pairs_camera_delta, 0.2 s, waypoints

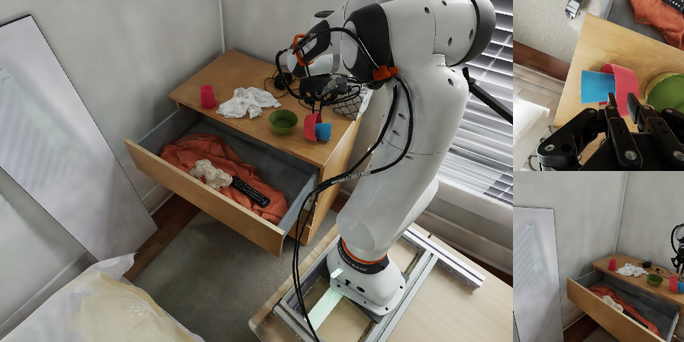R 223 -225 1103, 8 63 78, -97 -13 21, 21. Camera 888, 0 -62 -78

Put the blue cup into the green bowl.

position x=+13 y=+2 z=-5 rotation rx=+1.0 ry=+6.2 rz=+13.6 grip=+8
